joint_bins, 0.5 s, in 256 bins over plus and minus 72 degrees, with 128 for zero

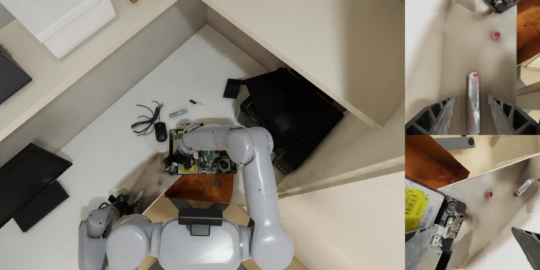R joints -162 100 121 -84 -10 -34 -14, 284 144 77, -35 47 -81, -39 71 58, 82. L joints 163 -74 -131 -133 -3 21 -51, 130 311 48, 46 -28 -84, -53 -85 0, 38. Camera 67 0 1232, 31 1 -95, 4 -100 1

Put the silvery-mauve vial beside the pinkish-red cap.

128 128 128 128 128 128 128 253 119 126 138 136 139 127 129 117
